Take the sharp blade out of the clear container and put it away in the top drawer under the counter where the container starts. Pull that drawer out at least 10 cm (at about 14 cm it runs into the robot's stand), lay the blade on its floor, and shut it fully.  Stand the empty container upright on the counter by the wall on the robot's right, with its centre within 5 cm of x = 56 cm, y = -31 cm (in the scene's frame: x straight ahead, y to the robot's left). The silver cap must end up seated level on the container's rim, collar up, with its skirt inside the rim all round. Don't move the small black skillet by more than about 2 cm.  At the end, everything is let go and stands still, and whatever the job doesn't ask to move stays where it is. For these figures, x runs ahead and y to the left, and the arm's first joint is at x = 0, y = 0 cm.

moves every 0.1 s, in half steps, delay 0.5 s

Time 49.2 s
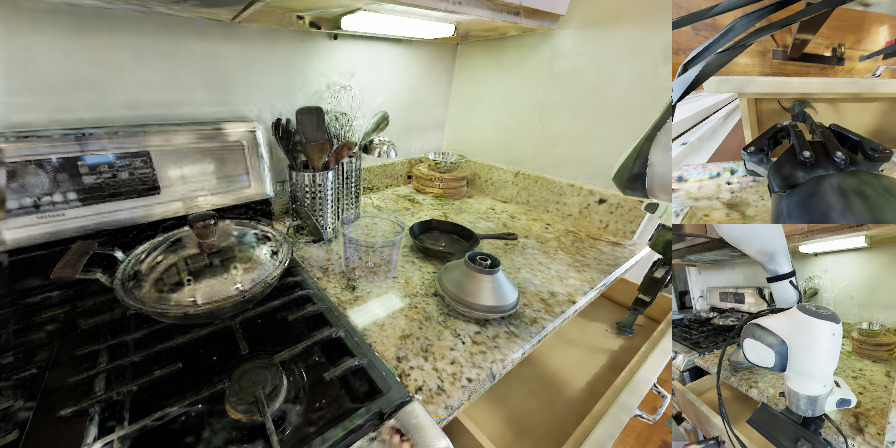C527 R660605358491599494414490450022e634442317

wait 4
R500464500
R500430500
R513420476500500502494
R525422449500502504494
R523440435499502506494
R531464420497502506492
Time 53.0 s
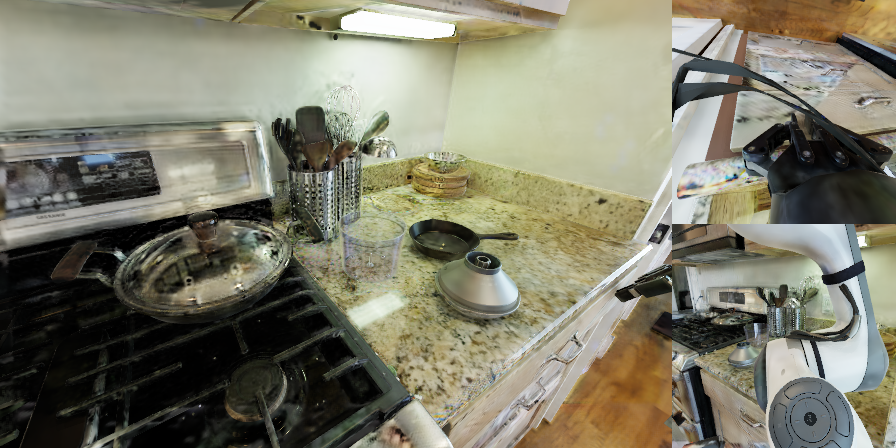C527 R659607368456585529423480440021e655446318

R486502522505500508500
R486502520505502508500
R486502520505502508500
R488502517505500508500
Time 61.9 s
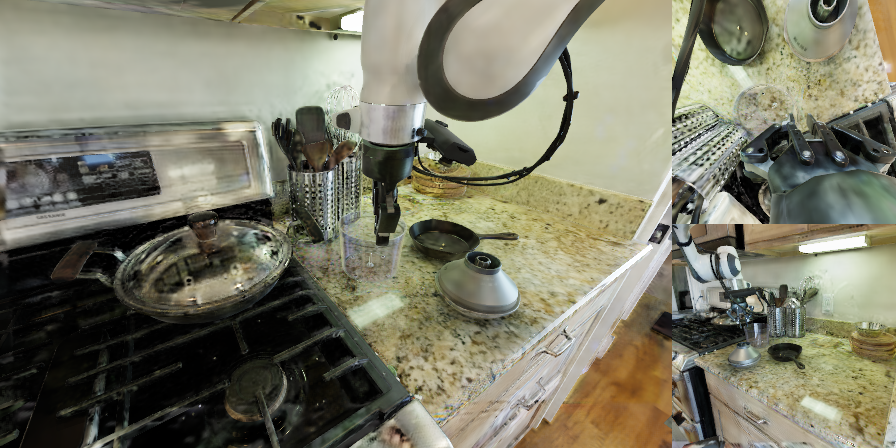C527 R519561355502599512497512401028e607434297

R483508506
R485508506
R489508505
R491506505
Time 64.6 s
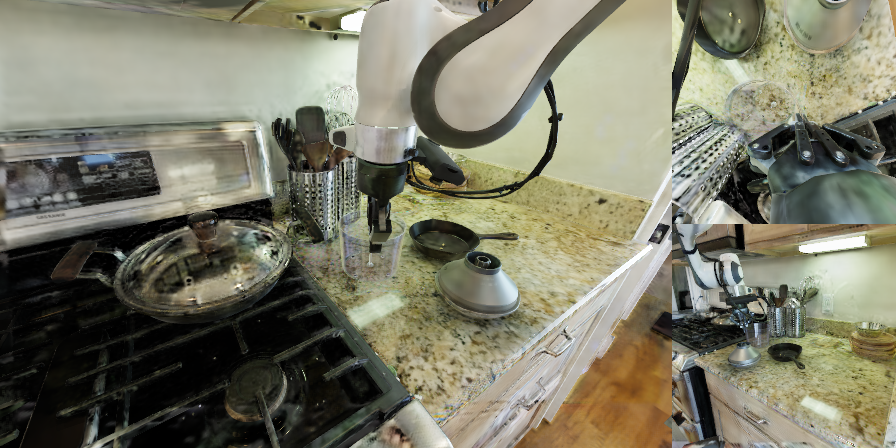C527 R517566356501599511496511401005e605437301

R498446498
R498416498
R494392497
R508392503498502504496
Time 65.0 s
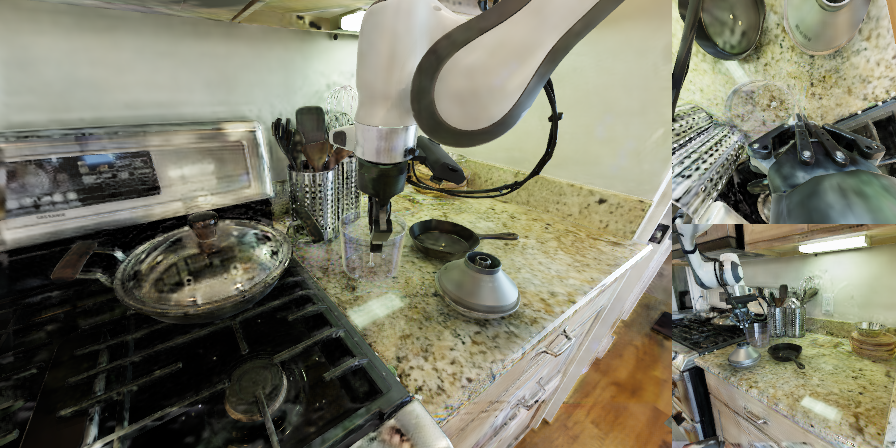C527 R517566356501599511496511401005e605437301

R523402509498506504496
R555434528498514504496
R579462540496520504496
R607486555496528504496
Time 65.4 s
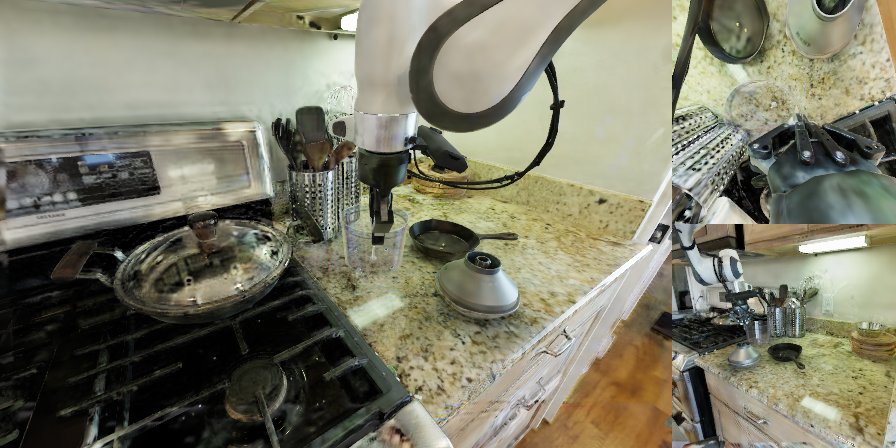C527 R518560356503599512496512401005e606436299

R628498562496532504496
R638500567497536506496
R640498569499538506496
R638496569501538508496
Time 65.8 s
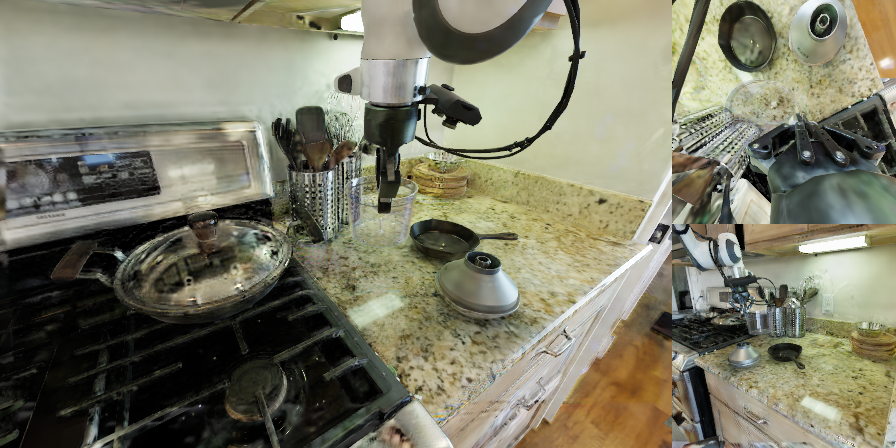C527 R522547359504599513491513401004e610431292

R635496570501538508496
R630496568503538510496
R629496570503538510496
R627498570503538510496
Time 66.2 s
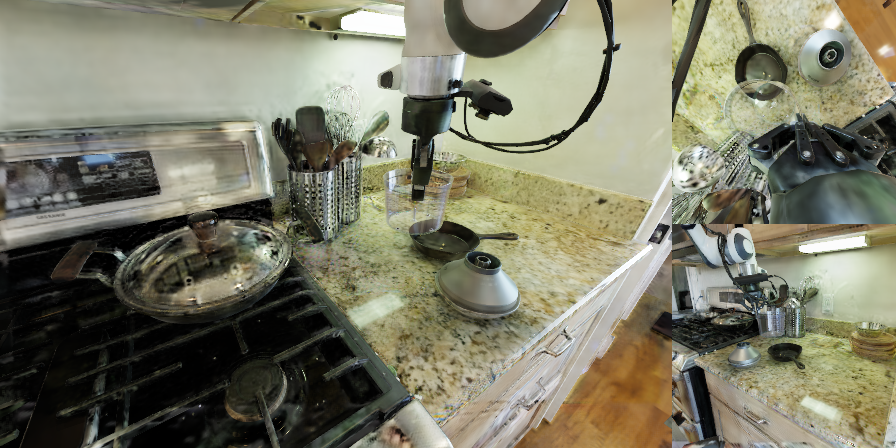C527 R540546370507599511474512404004e615429290

R627498572503540510496
R625500575505542508496
R623500577505542508496
R620500581505542508496
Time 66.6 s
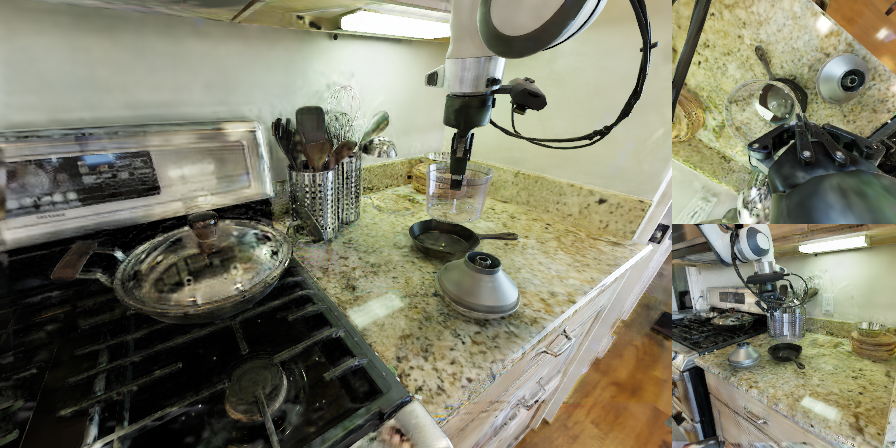C527 R562546382510599509455512411005e620428290

R618500587505542508496
R617502592503542508496
R617506594503542508496
R606514587501538508496
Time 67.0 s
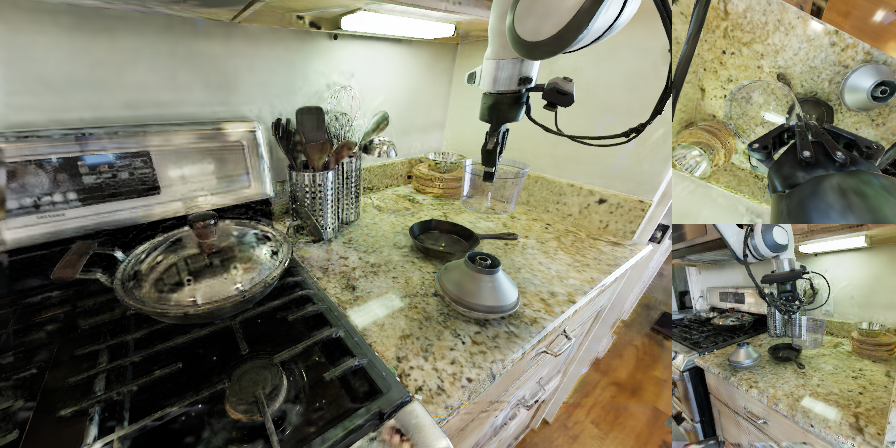C527 R584546392511599507439512422005e624428291

R593518580501534506496
R563540563499526506496
R540558552499520506496
R516580536499514506496
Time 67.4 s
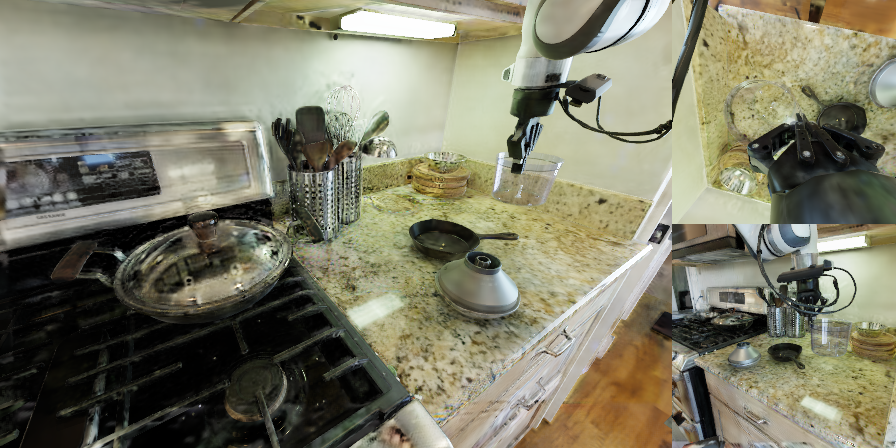C527 R605544403512599507424514437005e628428294

R501596530501508506496
R495588527505506506496
R495576527504504504496
R499560524506502503496
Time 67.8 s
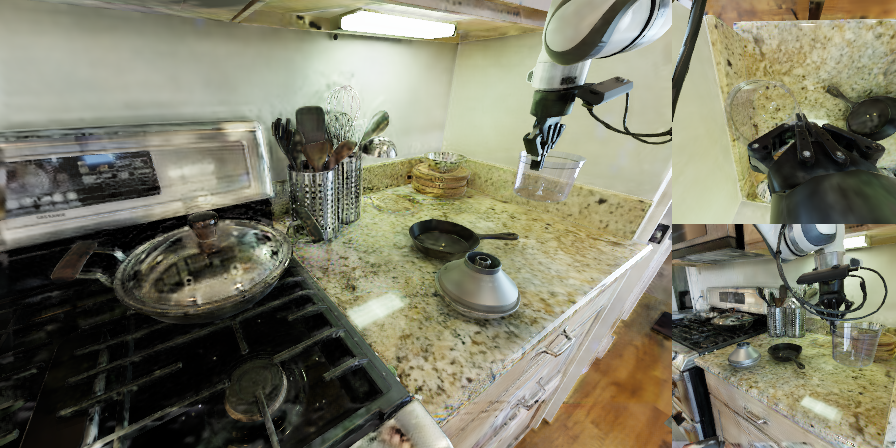C527 R621546411513599505415514449005e630431301

R500548522506502501496
R500532522506500501496
R500520520506500501496
R498512520506500501496
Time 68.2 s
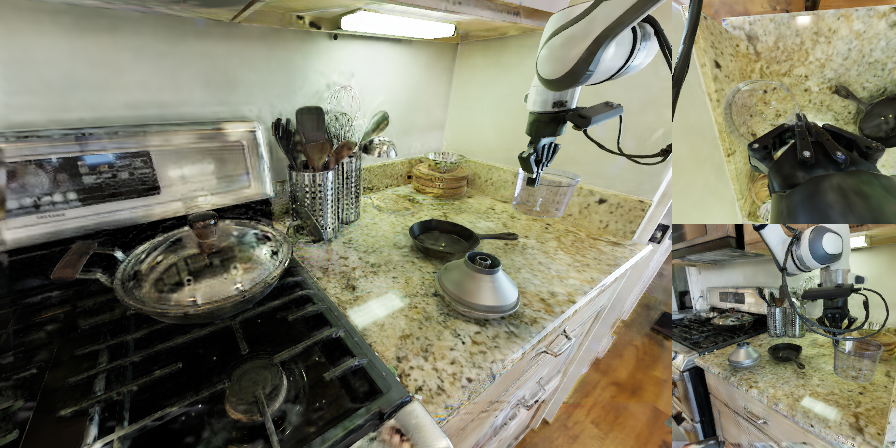C527 R622558413511599502413511452005e631435307

R500508520508502501496
R500506520506502501496
R500508520506502501496
R500508516
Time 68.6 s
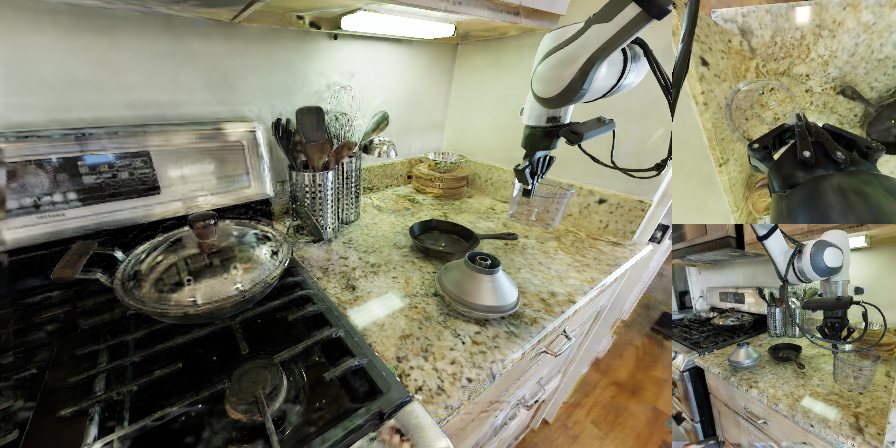C527 R622564413511599502413511453005e631437311

R499508512
R501504508
R500502504
hold
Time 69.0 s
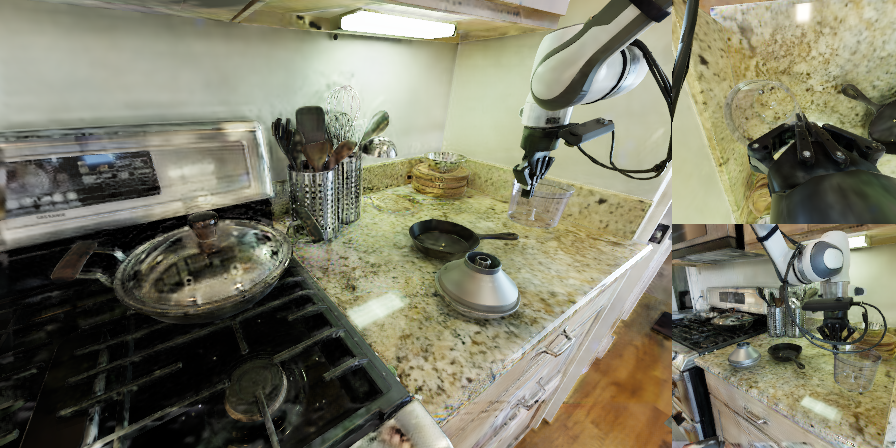C527 R622565414511599503412511453005e631438311

hold
hold
hold
hold
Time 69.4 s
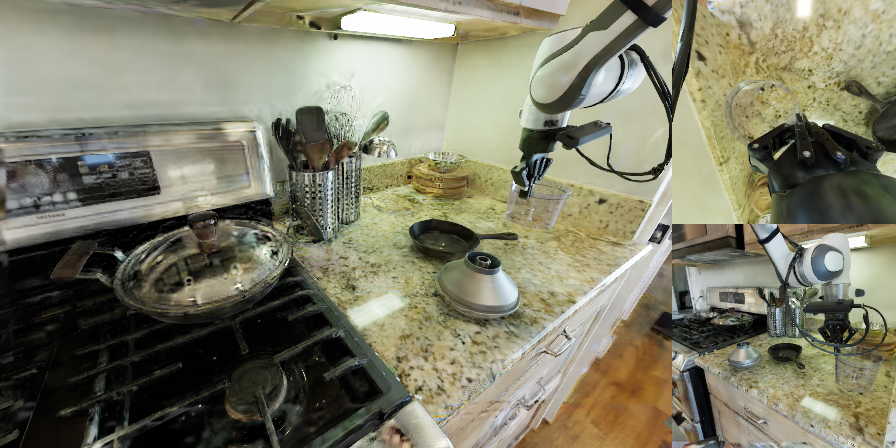C527 R622566415511599504412511454005e631438312

R500498498500498500527
R500498498500498500527
R500498498500500500524
R500500496500500500515
R499500494500500500506
R499500494
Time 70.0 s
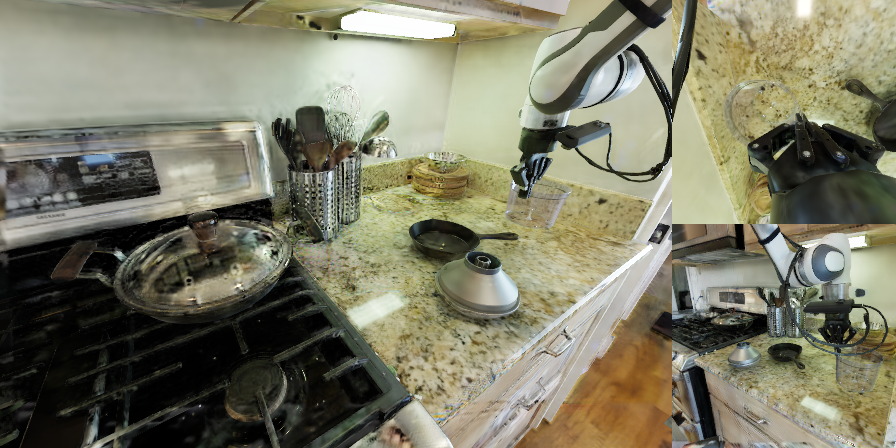C527 R622566416511599505412512454006e631438313

R499500494
R499500494
R499500494
R499500494
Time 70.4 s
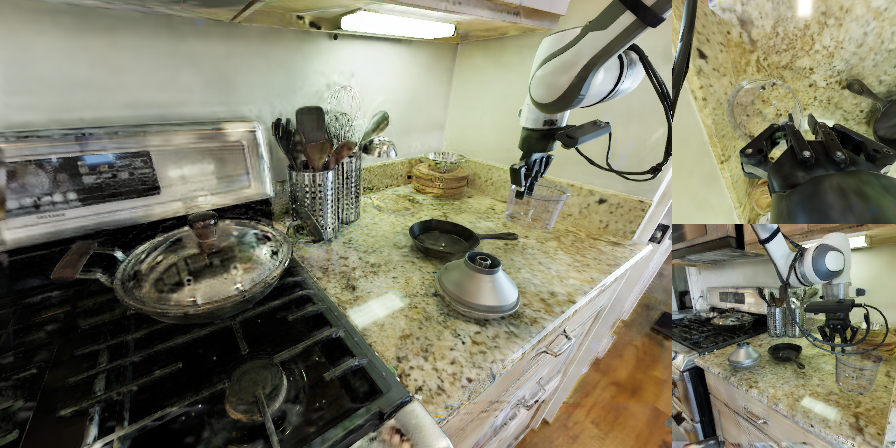C527 R622565416511599505412512454032e631438313

R499500494
R500500496
R497474494
R495448494
R486424485
R477408472498504502500
R458422446496510502505
R441442426494516505505
R418470396493522509509
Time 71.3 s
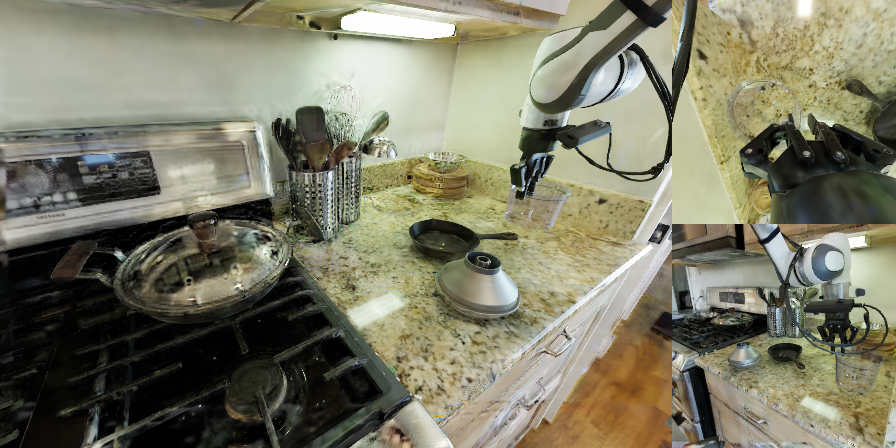C527 R622565416511599505412512454031e631438312

R400488376493528509505
R390496359493532511510
R385498350495534511506
R383494348495536511513
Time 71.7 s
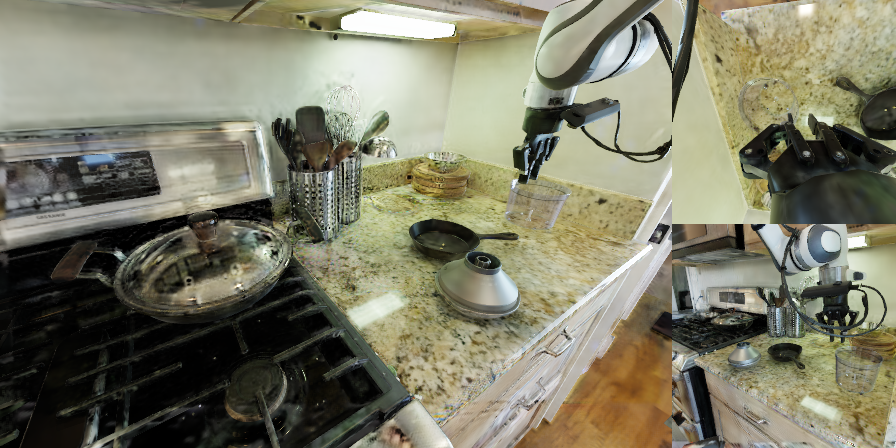C527 R620553414512599507411514456035e630434305

R385492350497538510508
R385492352499538510513
R385492354499538510506
R385494356499538512510
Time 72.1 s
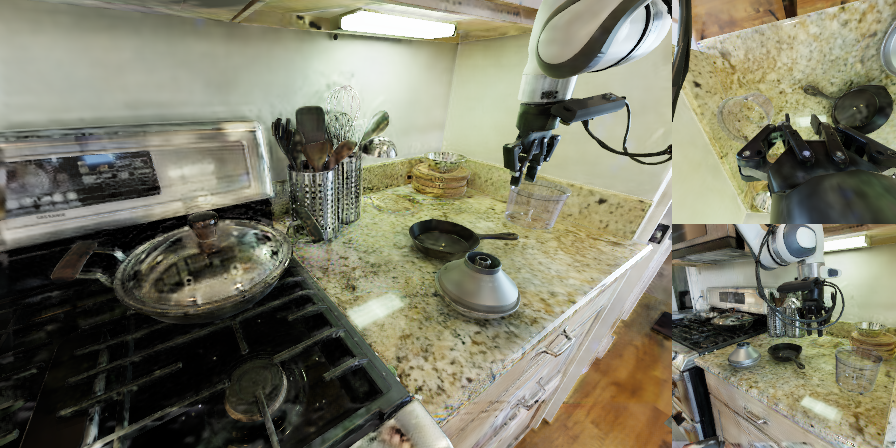C527 R605552399510599504406511467044e628429295

R386494358499538512506
R395494371499536510509
R404492382499532510505
R424492410499526508505
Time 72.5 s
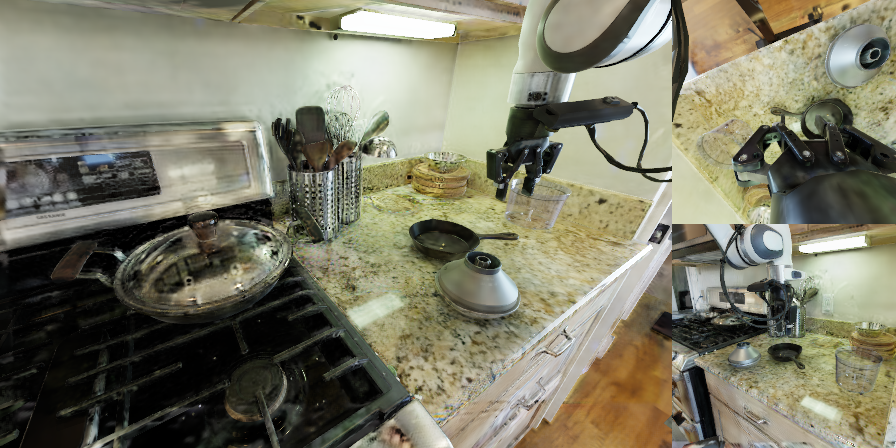C527 R588552377507600501402507484059e625425283

R440492430499522508500
R461494460499514508500
R475496479499510508500
R483496490499506506500
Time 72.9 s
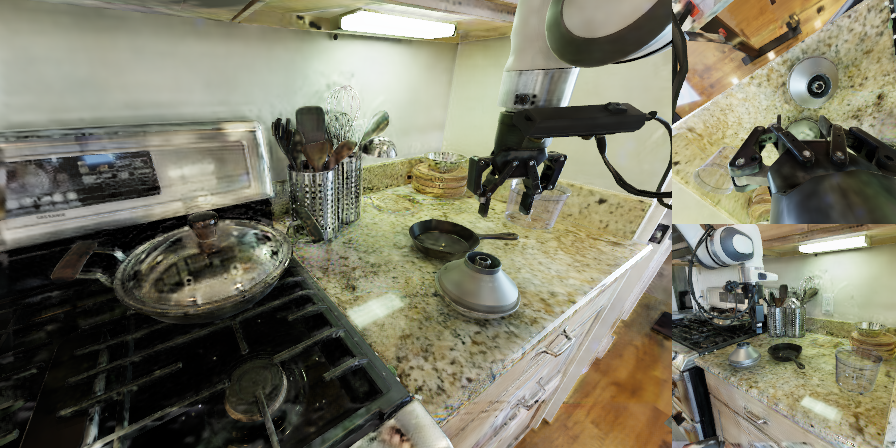C527 R571552357504600500400504501070e624424272

R483496494497504506500
R483496496497502506500
R483496496497502506500
R485496496
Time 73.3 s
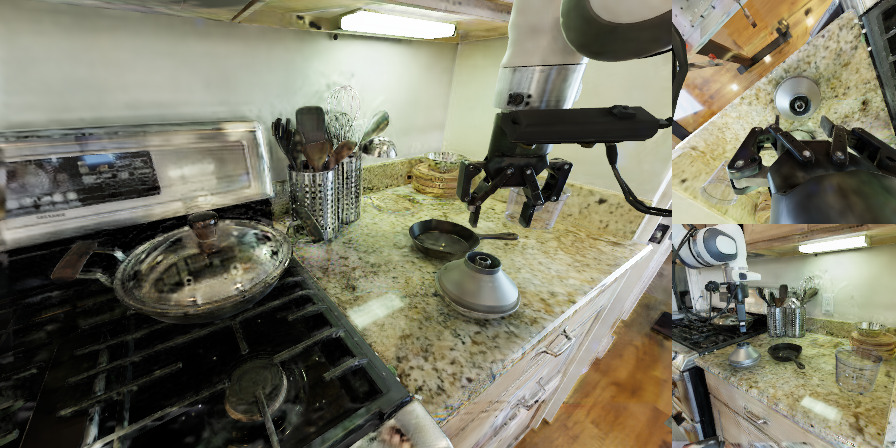C527 R564551347503600501401503510074e624423266

R488496497
R492496499
R494498501
R496498502
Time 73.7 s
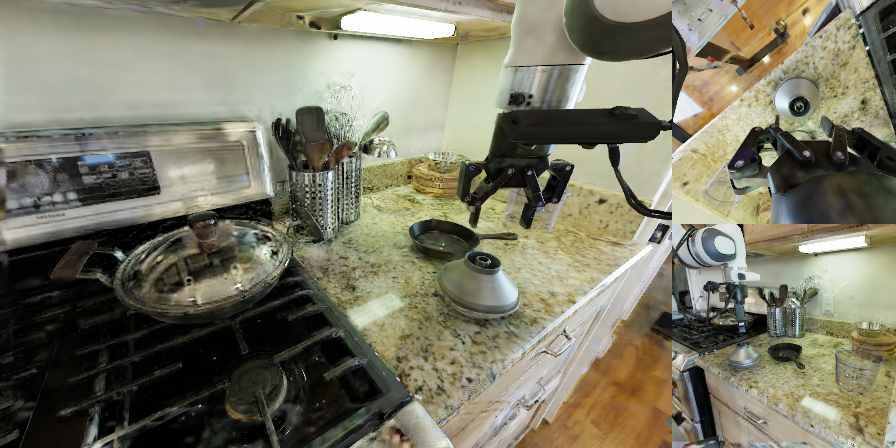C527 R564551346502600500401502512074e624423265

hold
hold
hold
hold
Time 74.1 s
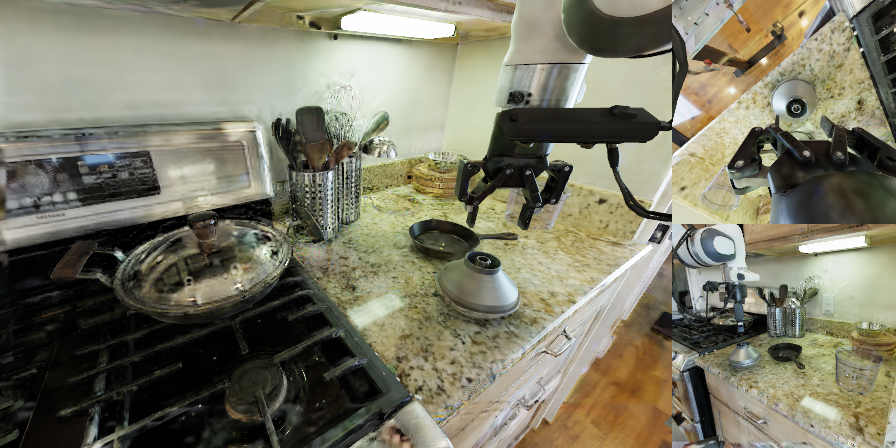C527 R562551346500600500401500513074e624423265

hold
hold
R500524500
R500548502
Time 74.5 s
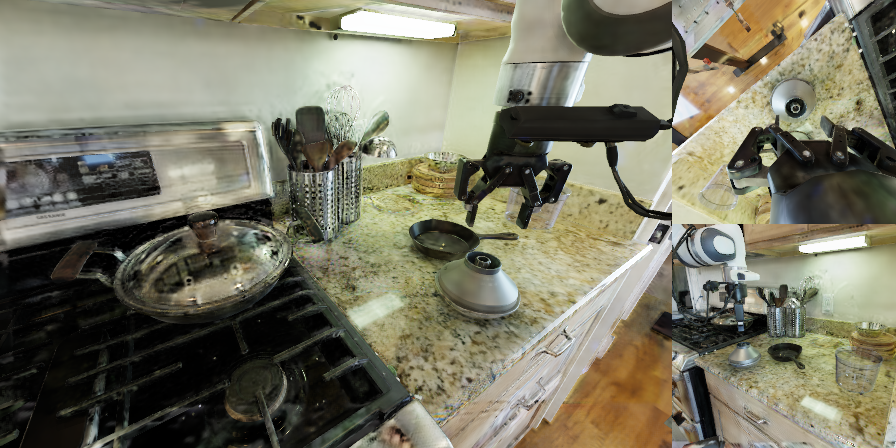C527 R562551346500600500401500512074e624423265

R500568504
R502582504
R506580503
R509574505
R509564505
R509556505504502496500
R508540503504504496500
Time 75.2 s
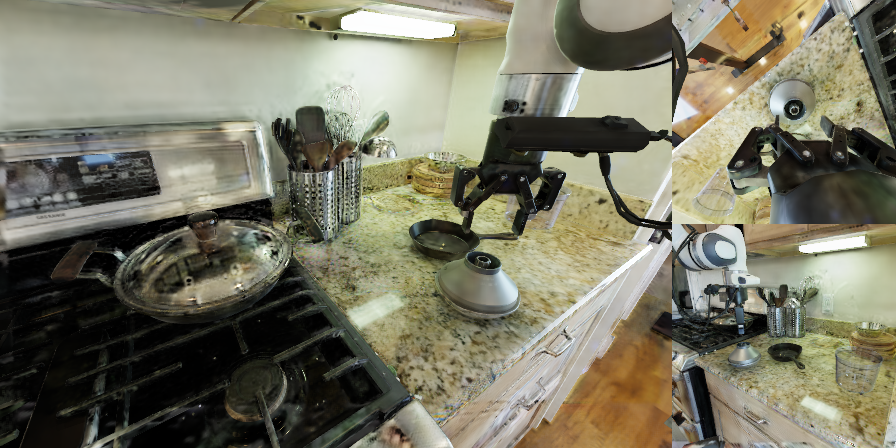C527 R561555346499600499401499512074e623424269

R508526503504504496500
R508516503504502498500
R508508503506502497500
R508506503506502497500
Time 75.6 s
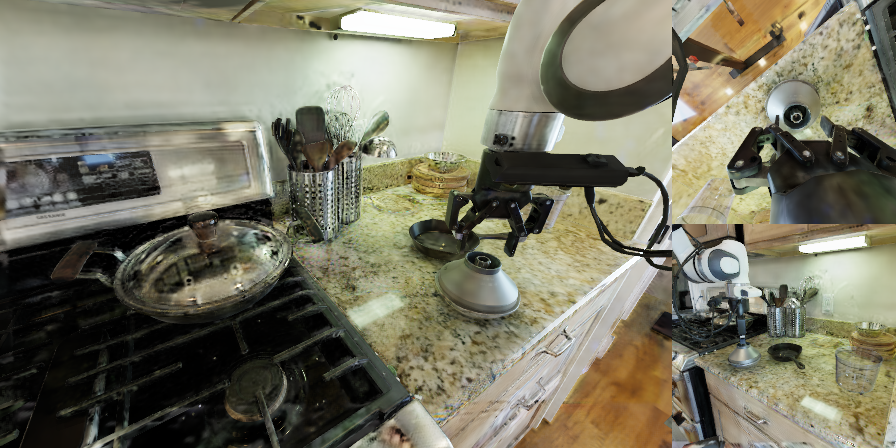C527 R561564346499600498401499511074e621425277

R510506503506502497500
R510506501
R508506499
R506504499
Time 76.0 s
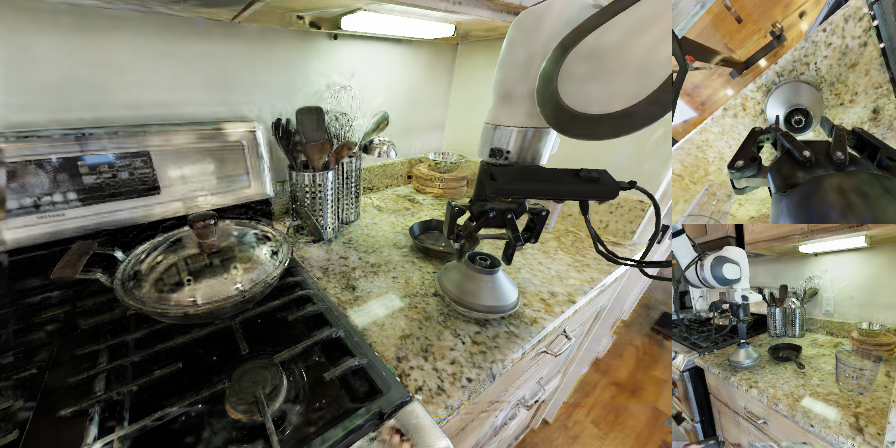C527 R561568346499600497401499511074e620426281

hold
hold
hold
hold
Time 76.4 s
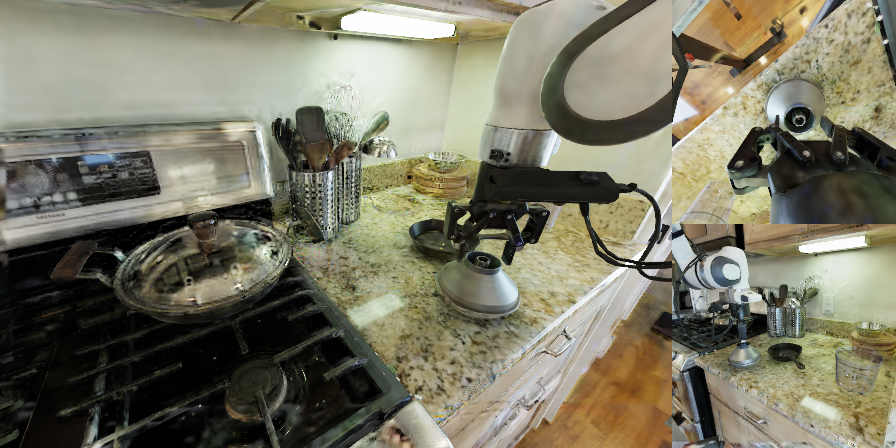C527 R561568346500600499401500512074e620426281

R500498500500500500460
R500498500500500500460
R500498500500500500460
R500498500500500500460
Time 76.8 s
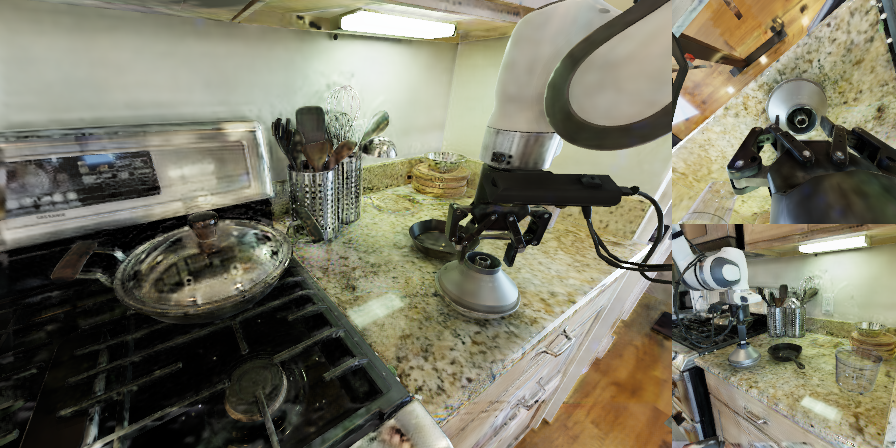C527 R562569346500600500401500512074e620426281

R500498500498500500460
R500498500498500500460
R500498500498500500460
hold
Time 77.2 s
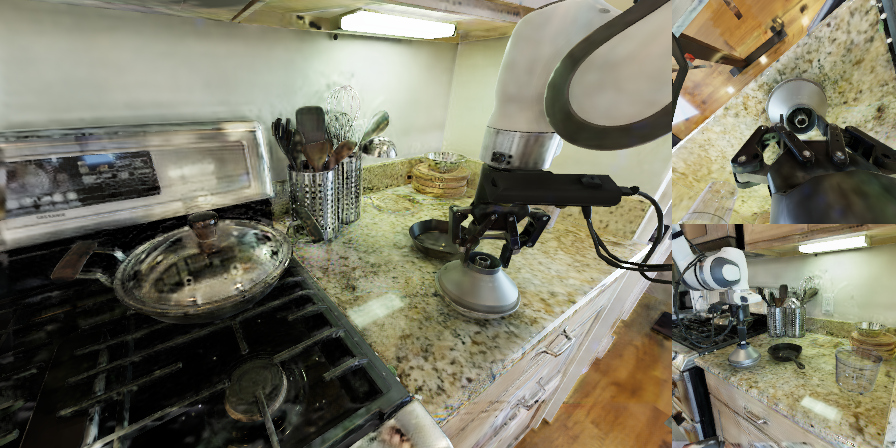C527 R562569346500600500401500512058e620426281

hold
hold
hold
R502470502
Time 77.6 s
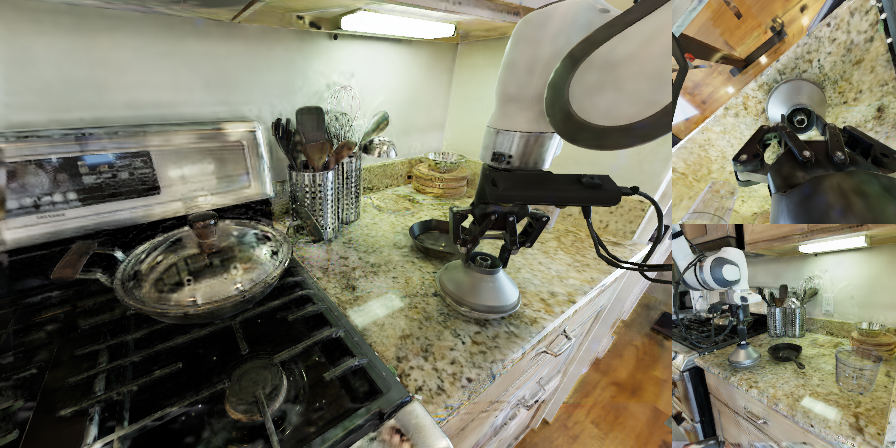C527 R562569346500600500401500512056e620425280

R502442504
R507392509
R510350515
R525336527
R538336538
R565370559
R581404578
R602446603
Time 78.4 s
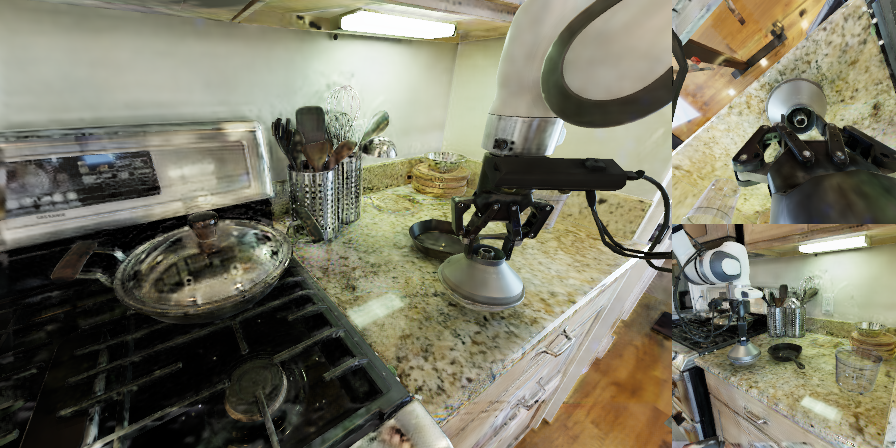C527 R563563347500600498401500513056e621425276

R616476622
R624492635
R629502645
R625506649
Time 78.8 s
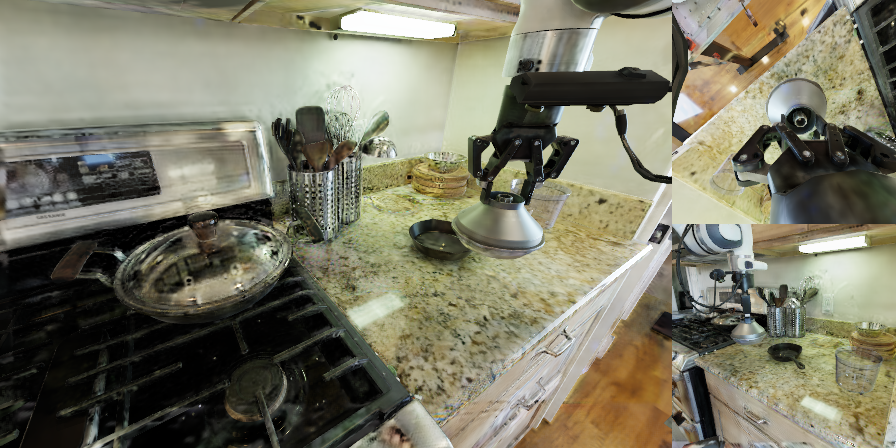C527 R569541353501600500401501513056e626423263

R625506651498496496490
R624506653498496496490
R626504653498496496490
R617504646498496496490
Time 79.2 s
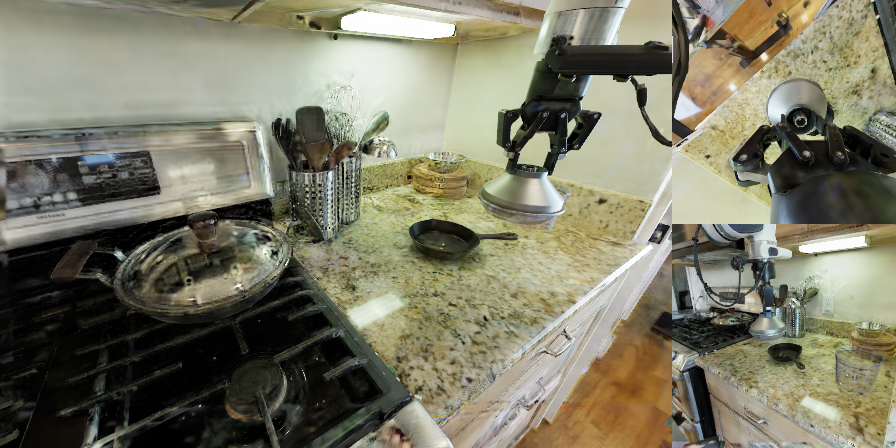C527 R584535367499600501401499514056e628423264

R610504639498494496490
R587504613498494496490
R567504593495494494490
R537504562497496494490
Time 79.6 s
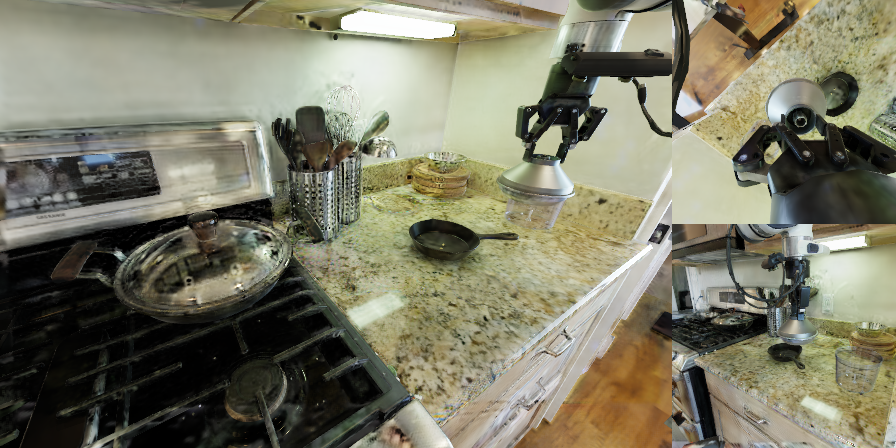C527 R606535389498600501401498514056e629424279

R518502538497496494490
R507500523497496494490
R506498513497496494490
R505498511499496494490
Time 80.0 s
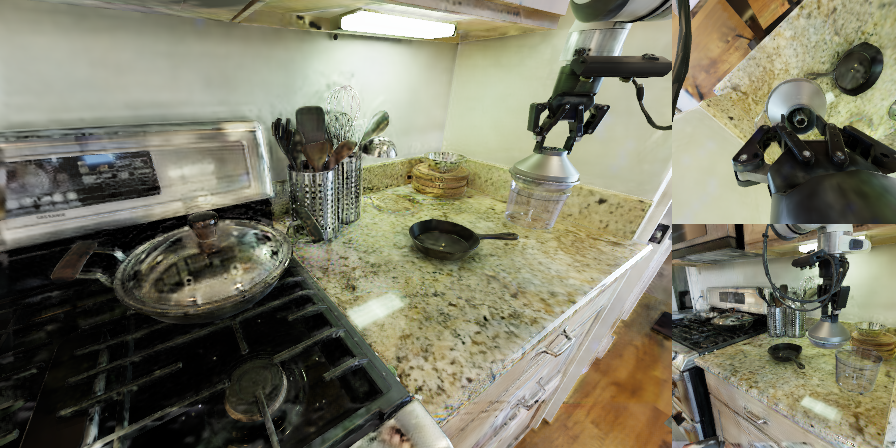C527 R622536406498600501401498514056e632428292

R505498511499496494490
R503500510
R501502508
R501502506
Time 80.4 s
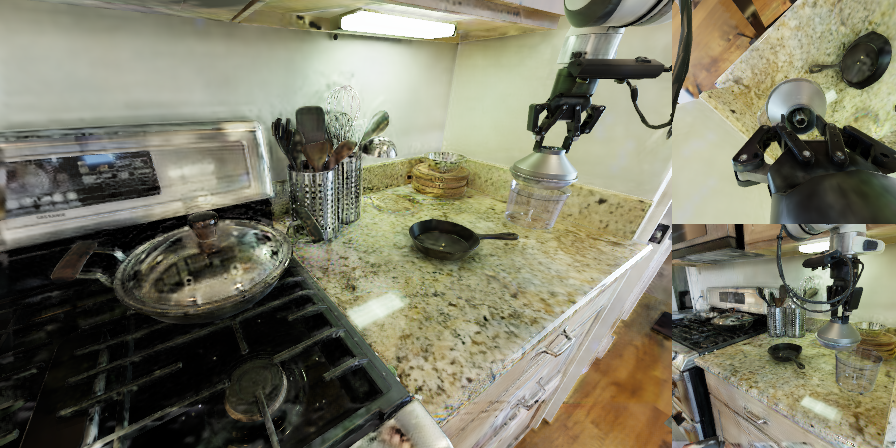C527 R625536411498600500401498514056e633430298

hold
hold
hold
hold
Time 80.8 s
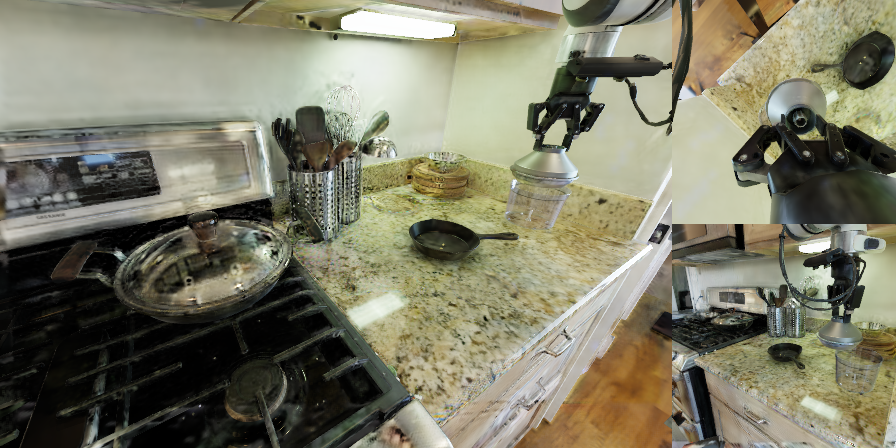C527 R626536412500600500401500513056e633430298

hold
hold
hold
hold
